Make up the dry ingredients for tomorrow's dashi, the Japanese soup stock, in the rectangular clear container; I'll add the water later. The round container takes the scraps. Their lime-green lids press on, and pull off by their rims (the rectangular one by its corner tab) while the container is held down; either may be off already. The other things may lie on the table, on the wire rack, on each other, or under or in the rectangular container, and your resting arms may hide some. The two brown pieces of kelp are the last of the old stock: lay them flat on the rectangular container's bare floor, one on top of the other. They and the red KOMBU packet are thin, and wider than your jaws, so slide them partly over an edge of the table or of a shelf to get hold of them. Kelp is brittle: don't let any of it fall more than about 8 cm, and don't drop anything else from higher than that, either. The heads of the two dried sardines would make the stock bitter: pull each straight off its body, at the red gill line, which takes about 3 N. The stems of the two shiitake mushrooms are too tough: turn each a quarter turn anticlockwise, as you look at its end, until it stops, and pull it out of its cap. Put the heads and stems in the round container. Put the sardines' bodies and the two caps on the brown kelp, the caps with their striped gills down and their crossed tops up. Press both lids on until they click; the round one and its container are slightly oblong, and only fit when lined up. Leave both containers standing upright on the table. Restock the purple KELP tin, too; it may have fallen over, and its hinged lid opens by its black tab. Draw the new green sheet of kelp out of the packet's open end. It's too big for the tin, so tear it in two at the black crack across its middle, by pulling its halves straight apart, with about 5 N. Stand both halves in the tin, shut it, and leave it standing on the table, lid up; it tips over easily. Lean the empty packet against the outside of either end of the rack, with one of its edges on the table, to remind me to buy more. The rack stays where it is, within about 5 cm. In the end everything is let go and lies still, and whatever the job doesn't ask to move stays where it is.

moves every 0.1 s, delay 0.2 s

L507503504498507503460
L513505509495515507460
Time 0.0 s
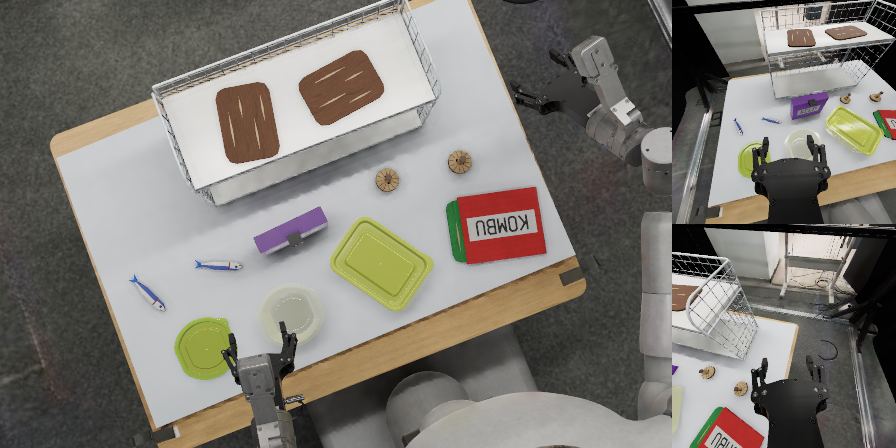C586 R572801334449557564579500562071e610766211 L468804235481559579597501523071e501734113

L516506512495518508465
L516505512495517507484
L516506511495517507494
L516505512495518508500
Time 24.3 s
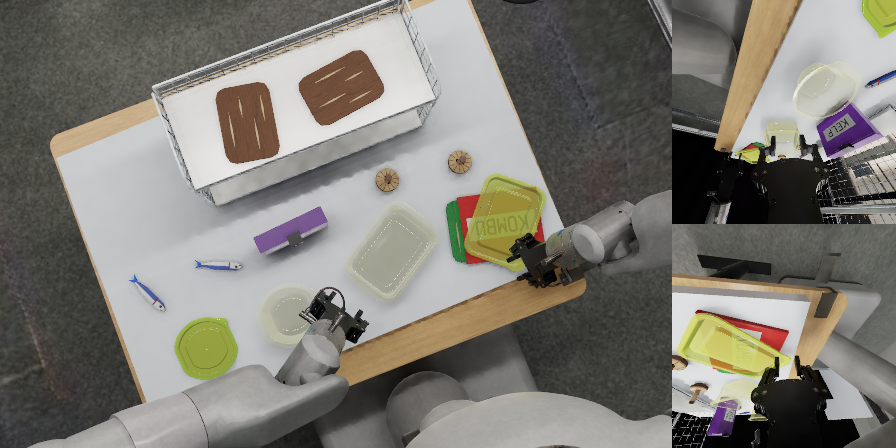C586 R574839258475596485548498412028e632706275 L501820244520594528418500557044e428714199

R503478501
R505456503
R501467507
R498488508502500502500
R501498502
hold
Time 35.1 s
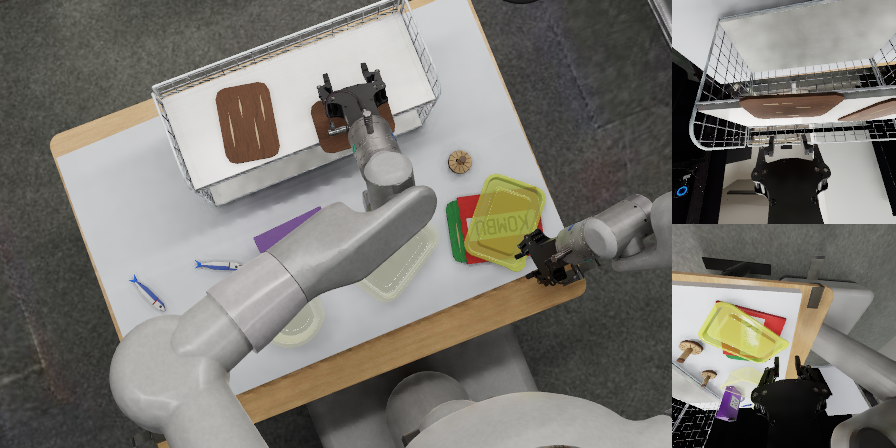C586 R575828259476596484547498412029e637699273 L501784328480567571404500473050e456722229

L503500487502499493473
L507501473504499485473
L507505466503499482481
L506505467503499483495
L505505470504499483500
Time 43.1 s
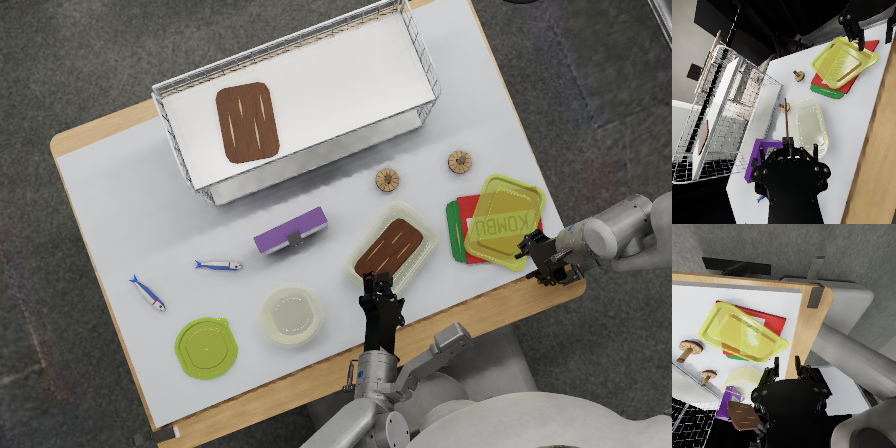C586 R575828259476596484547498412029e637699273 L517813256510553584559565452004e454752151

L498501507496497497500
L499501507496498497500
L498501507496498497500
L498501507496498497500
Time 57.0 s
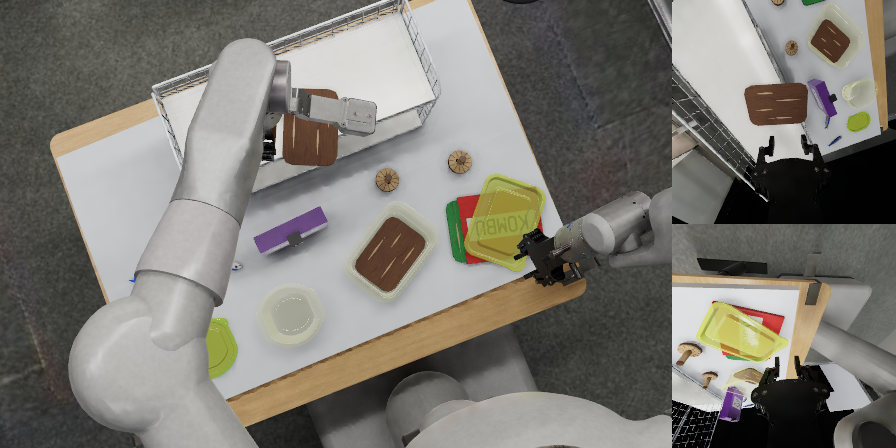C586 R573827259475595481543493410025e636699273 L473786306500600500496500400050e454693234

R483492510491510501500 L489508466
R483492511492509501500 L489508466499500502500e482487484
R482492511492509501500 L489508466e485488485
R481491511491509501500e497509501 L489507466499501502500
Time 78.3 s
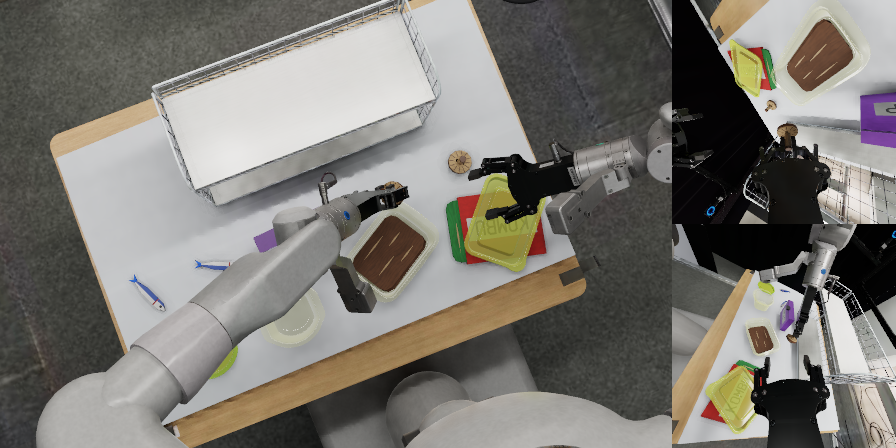C586 R548790283415550482458456579062e653709254 L518809289551578535417555498011e438719214

R479495487486506511500 L495483488500499481490
R480496487486506510500 L495483488500499481490
R479496486486506509500 L493484488501499482490
R479495486486506510500e494519497 L494484488501500482490
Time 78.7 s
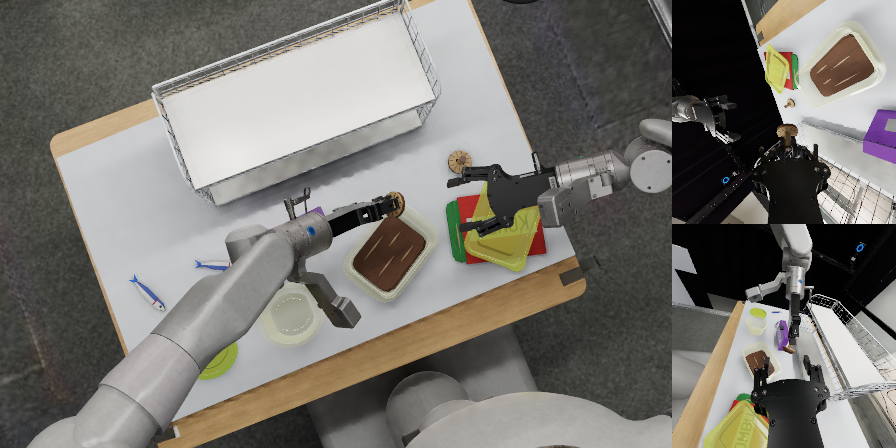C586 R539787279407531482472468590062e651714256 L516801283571560536436577498011e432720204

R479495486486507510500e494521496 L494484488500500482490
R480497486486508509500 L494484489500499481490
R479495486486507509500 L493485488500499482490
R487497490491504506500 L495493492499500490490
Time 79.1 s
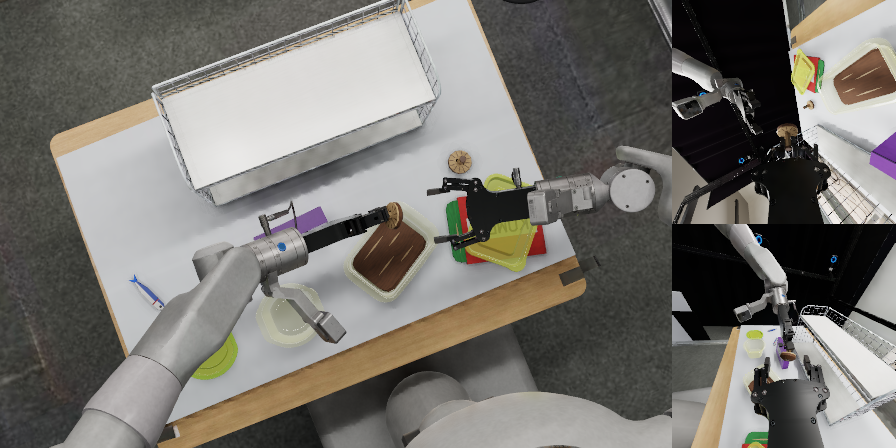C586 R530784274402514488485483597062e648721256 L515793278585537536460592500011e430722198

R489498491493504505500 L496493495500500491490
R489497493492505505500 L498488494501500488490
R488497490492504505500 L498492493500500490490
R492498493494503503500 L499495495500500494490
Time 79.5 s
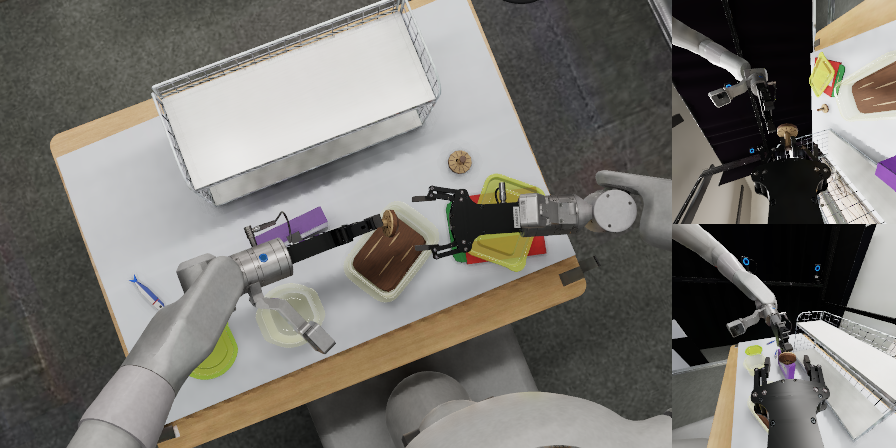C586 R524782272400504495494495600062e646726255 L513788275591520537478598500011e430724195

R496500495497501501500 L499495496500500494490
R500501498 L499494496500500493490
L499496497500499494490
L500495497500500495490
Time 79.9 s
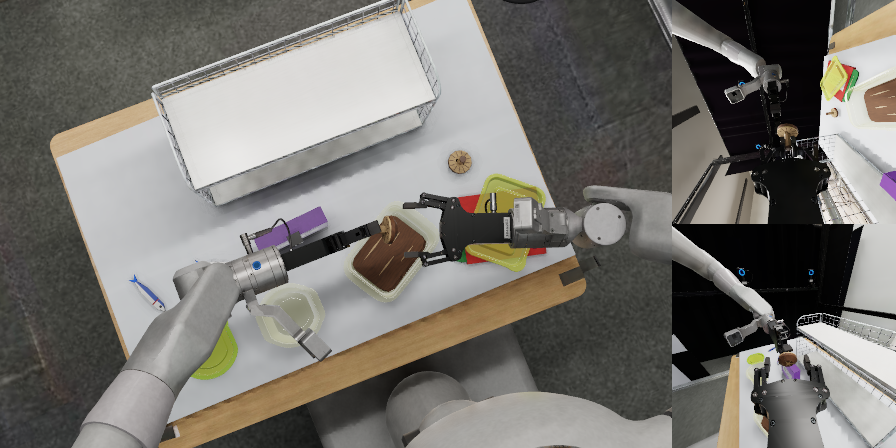C586 R521781270400499498498501600062e645728255 L512785273592510537489599500011e430726194

L499495497500500495490
L499495497500500495490e502507496
L500496497500500495490
L500498499500500497490
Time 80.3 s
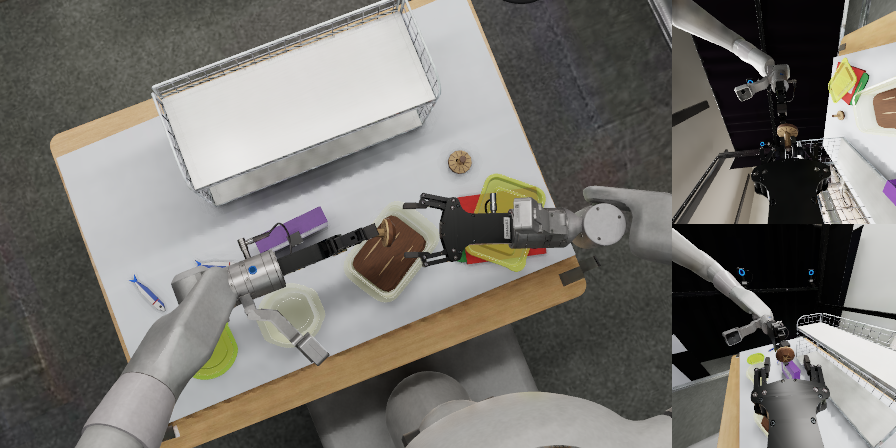C586 R521781270400499498498501600062e645728255 L512783271593503537497600500011e431727193

hold
hold
hold
hold
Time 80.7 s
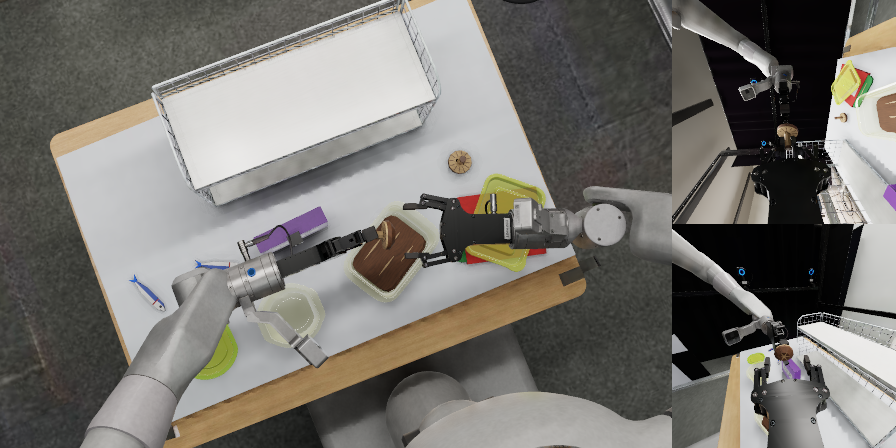C586 R521781269400500498498501600062e645728255 L511782271593500537500600500011e431729192

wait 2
R492500499500502500500
R486500498500503500500
R487499496
R489499497500502501500
R489499498
R490498497
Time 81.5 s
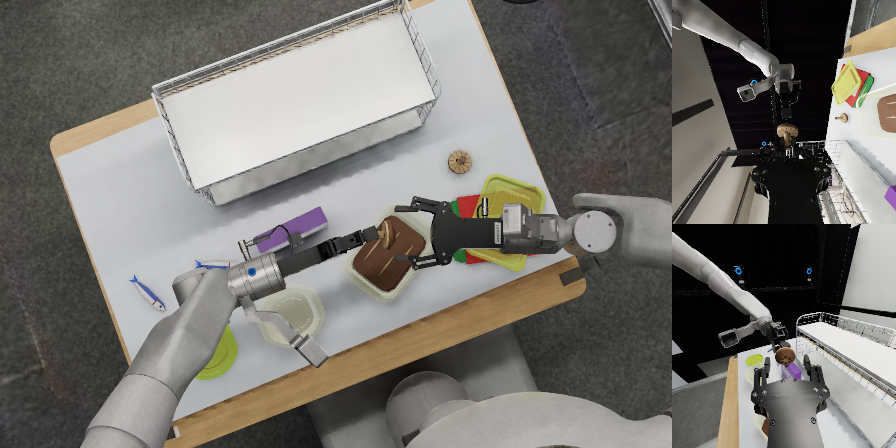C586 R518782269400500501501501600062e643730255 L512782271593500537500600500011e431729192

R491499499500502501500
R494499500
R494499499
R492499501
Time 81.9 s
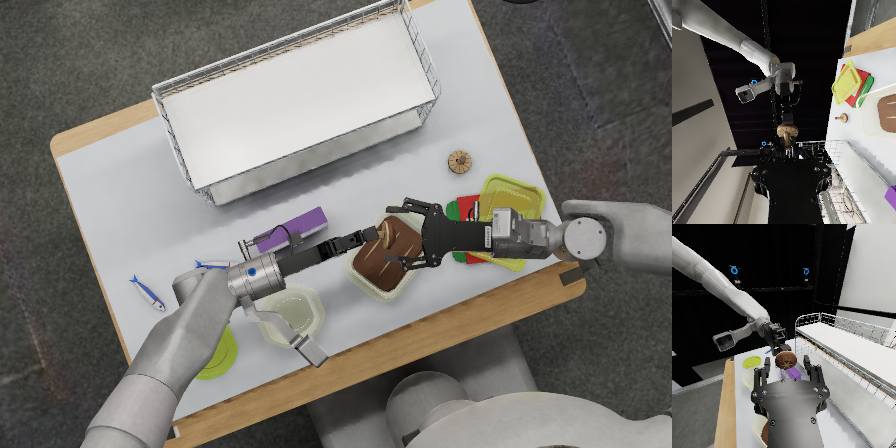C586 R515782268400500504504501600062e642732255 L512782271593500537500600500011e431729192

R492498501
R495498502501500500460
R498498502501500500460
R498498502500500501460
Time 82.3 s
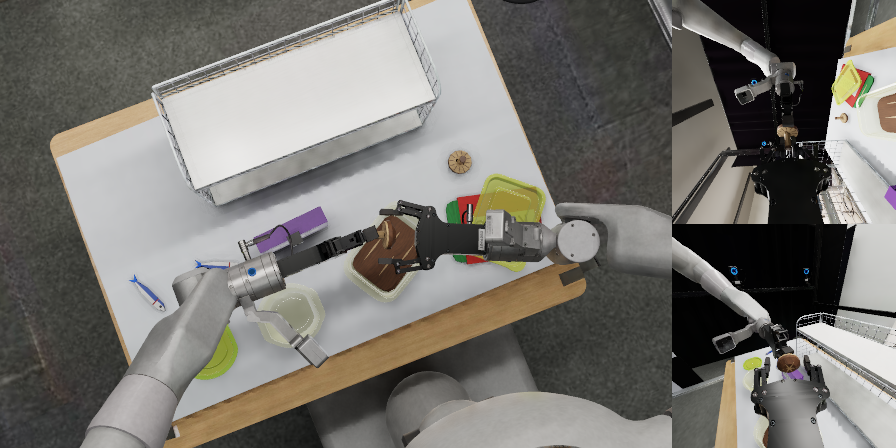C586 R512782268400500504504502600056e641733255 L512782271593500537500600500011e431729192

R498498500500500501460
R498498500501500501460
R499498501501500500460
R499498500
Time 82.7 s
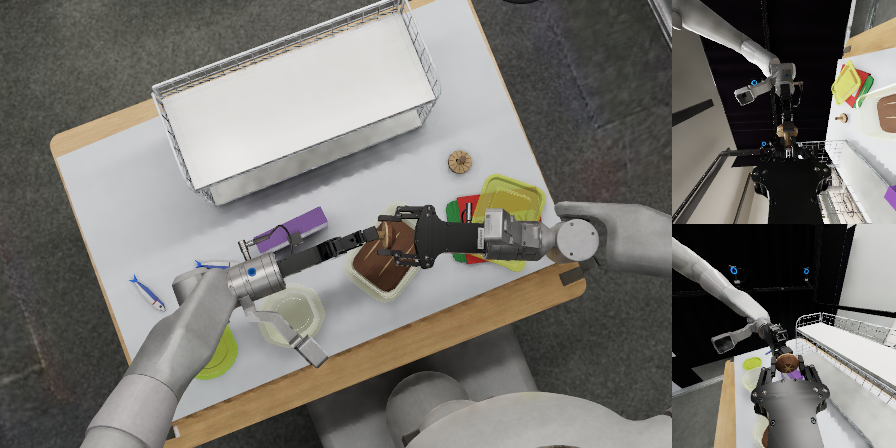C586 R512782268400500504504501600040e641733255 L512782271593500537500600500011e431729192

R499498500
R499498500
R499498500
R499498500
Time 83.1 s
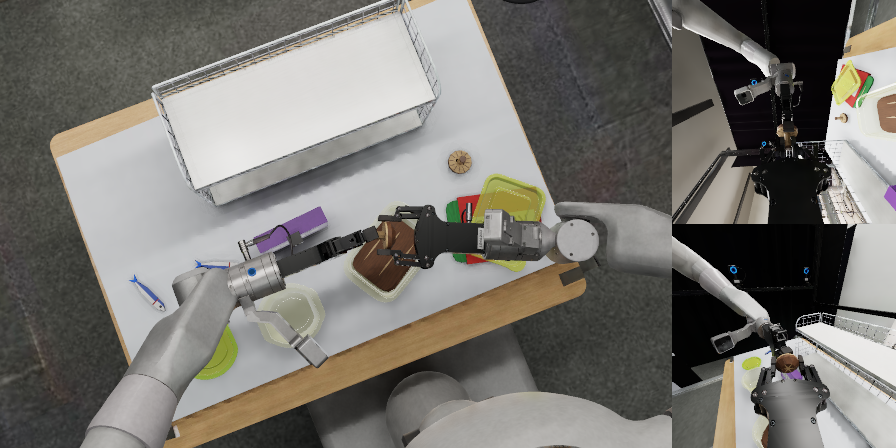C586 R512782268400500504504501600040e641733255 L512782271593500537500600500011e431728192

R499498500
R499498500
hold
L500500500492500500490
L500501500483500501490
L500500499481500501490
L500500498482500501490
L500501498481501501490
L500501498481501501490
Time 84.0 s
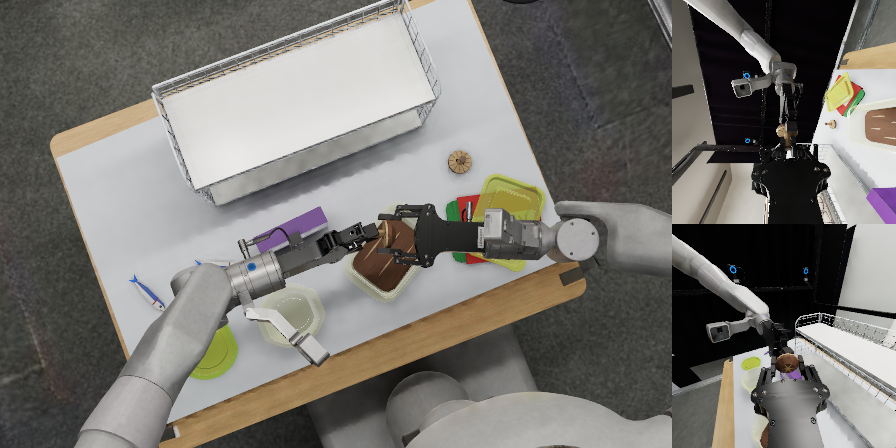C586 R512782269400500504504501600040e641733255 L512782271593507537500598480011e430726192

L500501498482501501490
L500501498481501501490
L500501498481501501490
L500501499482501502490
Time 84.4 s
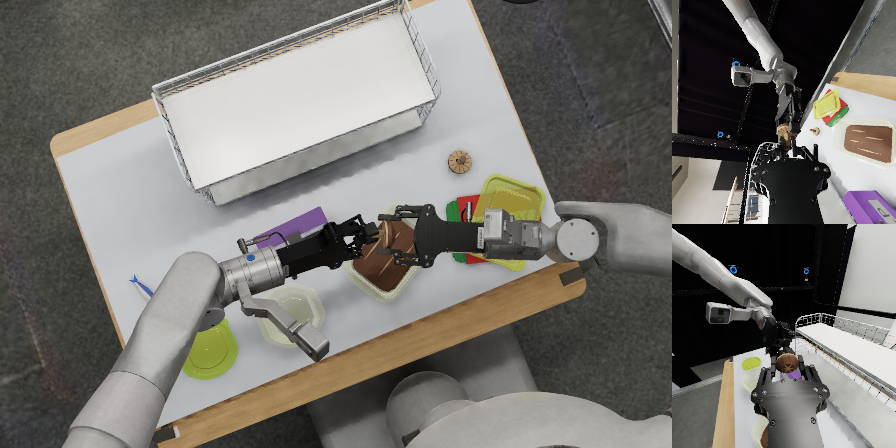C586 R512782268400500504504501600040e641733255 L512782271593519533500586450011e428721194

L500501499482501502490
L500501499481501501490
L500502498481501501490e502491511
L500502499482501502490e502493510
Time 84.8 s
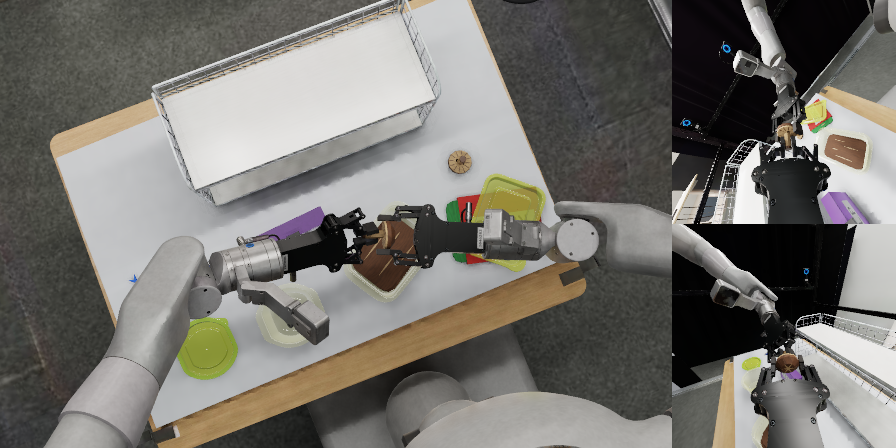C586 R512782268400500504504501600040e641733255 L511782271593528525499568427011e428715199

L501502499481501501490
L501502499481501501490
L500502499481501502490
L500502498481501502490
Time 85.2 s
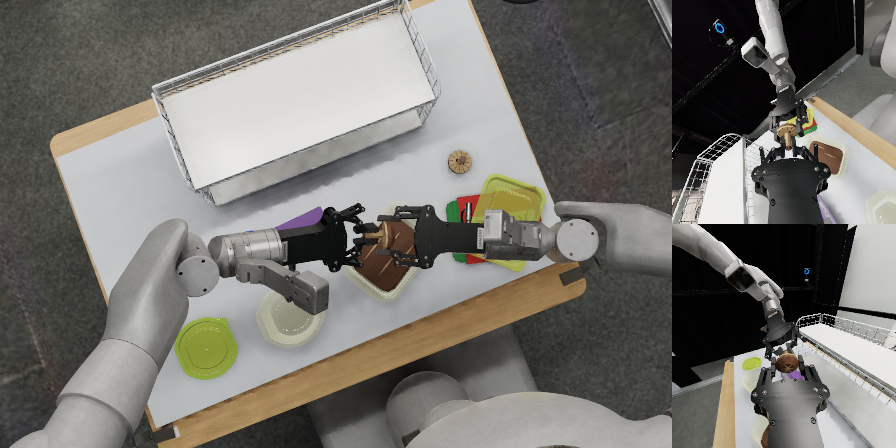C586 R512782268400500504504501600040e641733255 L511782270593534516498545411011e429711204

L500502498481501501490
L500502499481500501490
L501502499482500501490
L501502499481501501490e507506509
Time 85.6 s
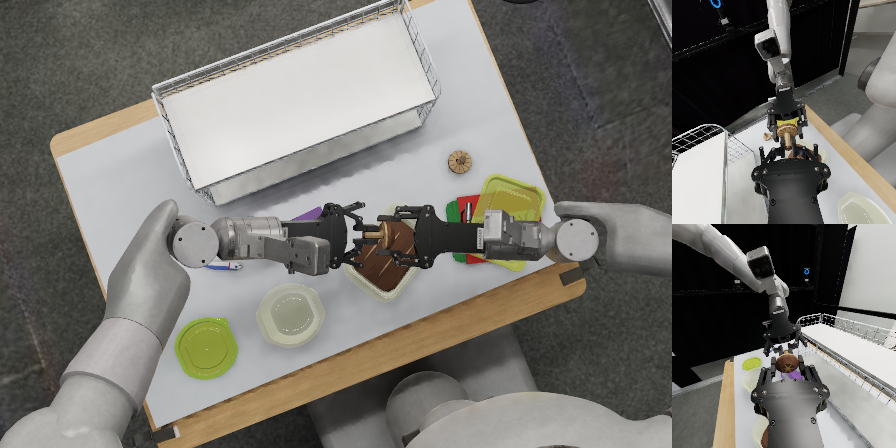C586 R512782268400500504504501600040e641733255 L511783270592538505498517401011e431709209

L501502499481501501490e509507510
L501502499481500501490
L501502499489500501490
L501502499
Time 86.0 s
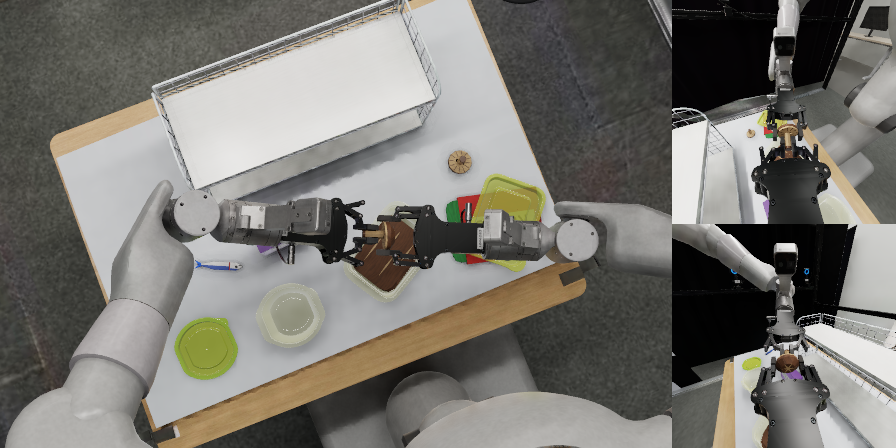C586 R512782268400500504504501600040e641733255 L511783270592539493497488401011e434710213

R503500500 L498502499
R505500500 L495502499
R506501500 L494502499
R508502501 L491504500
